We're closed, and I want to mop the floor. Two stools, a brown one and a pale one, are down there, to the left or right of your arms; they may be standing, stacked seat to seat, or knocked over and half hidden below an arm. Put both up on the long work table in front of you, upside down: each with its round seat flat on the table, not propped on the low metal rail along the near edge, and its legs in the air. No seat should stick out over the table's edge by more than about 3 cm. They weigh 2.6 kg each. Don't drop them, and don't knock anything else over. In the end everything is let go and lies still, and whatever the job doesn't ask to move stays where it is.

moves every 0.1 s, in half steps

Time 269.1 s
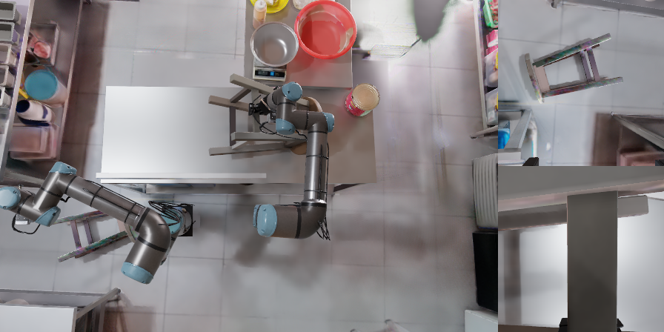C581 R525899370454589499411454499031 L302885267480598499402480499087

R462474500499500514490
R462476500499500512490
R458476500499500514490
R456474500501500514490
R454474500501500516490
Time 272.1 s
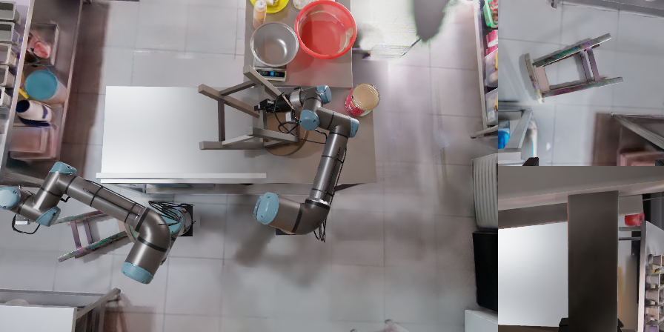C581 R531884370419559498441419499031 L302885267480598499402480499087

R540498500499500512514
R540500500499500512514
R542500500499500512514
R546500500499500512514
R548500502499500512508
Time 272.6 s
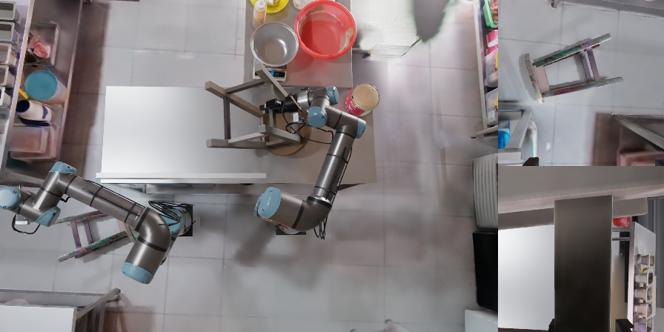C581 R537884370416554498446416499045 L302885267480598499402480499087

R550500503499500514500
R540500502499500510500
R540500502499500510500
R540500500499500512500
R542502500501500512500
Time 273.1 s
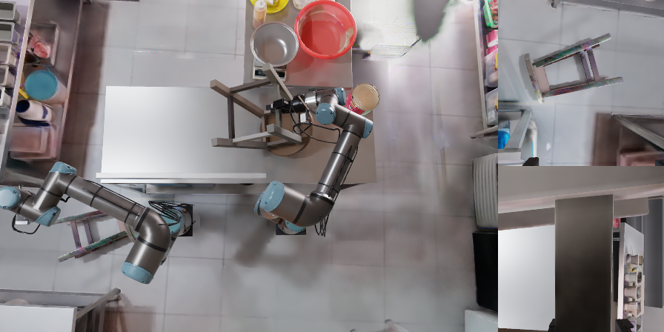C581 R543884370413549498451413499045 L302885267480598499402480499087

R546502500501500514500
R548502500501500514500
R548502500499500514500
R542502502499500512500
R542504502499500512500
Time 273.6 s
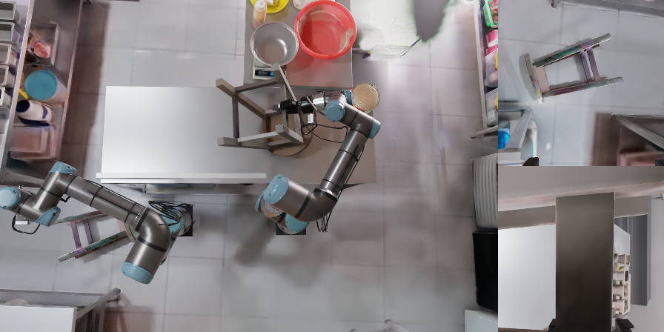C581 R550884371409542498458409499045 L302885267480598499402480499087

R542504500499500510500
R544506500499500512500
R546506500499500512500
R548508500499500514500
R550508501499500514500
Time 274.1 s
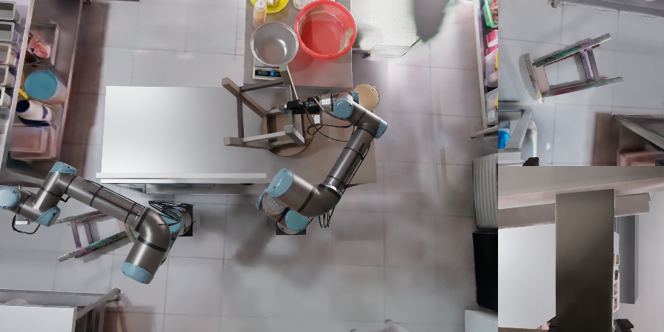C581 R556885371407537498463407499045 L302885267480598499402480499087

R542506500499500512500
R542508500499500512500
R542508500499500512500
R544510500499500512500
R546512500499500512500
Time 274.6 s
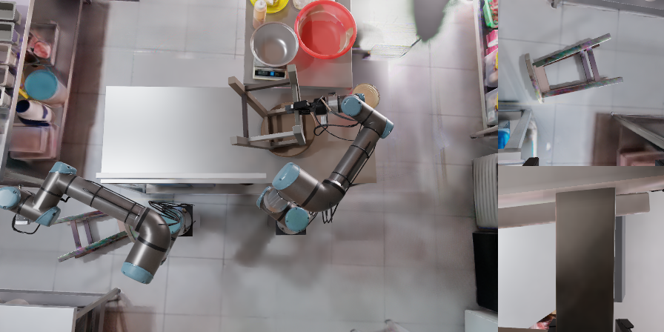C581 R563886371405531499469405500045 L302885267480598499402480499087

R546512500499500512500
R548512498499500514500
R540510500499500512500
R540512498499500512500
R540512500499500512500
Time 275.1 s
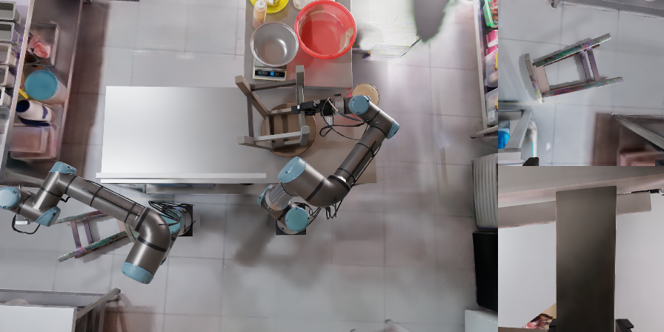C581 R569888371403524499476403500045 L302885267480598499402480499087

R542514500499500512500
R544516500499500512500
R546516500499498514500
R546516498499498514500
R538514498499498512500
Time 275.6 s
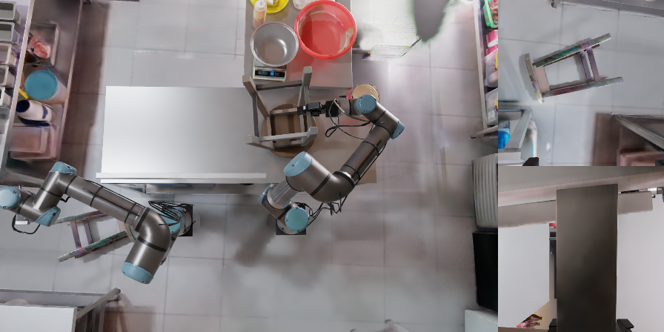C581 R576890371402518499482402500045 L302885267480598499402480499087

R538514498499500512500
R538516500499500512500
R538516500499500512500
R536516500499500510500
R534516500499500510500
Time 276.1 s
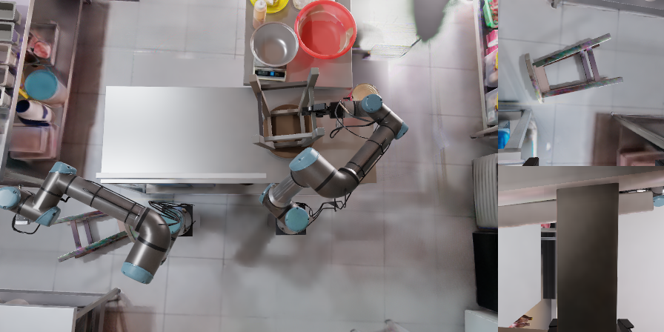C581 R582892371401512499488401500045 L302885267480598499402480499087

R530514500499500510500
R528512499500500508500
R526512499500500508500
R524510499500500508500
R522508499500498506500
